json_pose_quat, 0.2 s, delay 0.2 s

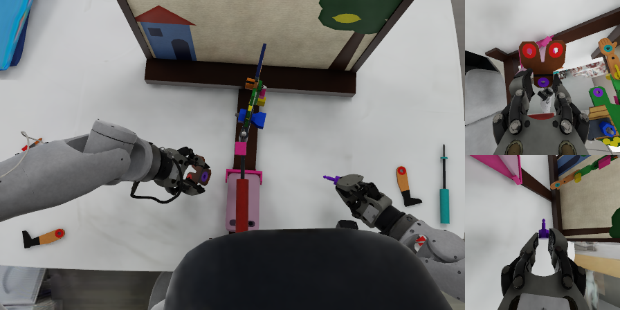R 293 -212 123, 63 66 -42, 63 -10 77, 19. L 306 102 144, -6 -61 -79, 92 -33 18, 36. Camera 193 31 1072, 17 0 -99, 1 -100 0
{"right": {"position": [0.293, -0.212, 0.123], "rotation": [0.057, 0.514, 0.667, 0.536], "gripper": 0.019}, "left": {"position": [0.306, 0.102, 0.144], "rotation": [0.250, 0.791, 0.520, -0.203], "gripper": 0.036}}

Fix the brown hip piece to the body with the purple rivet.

{"right": {"position": [0.318, -0.170, 0.139], "rotation": [0.130, 0.439, 0.673, 0.580], "gripper": 0.000}, "left": {"position": [0.350, 0.086, 0.164], "rotation": [0.325, 0.758, 0.496, -0.270], "gripper": 0.000}}
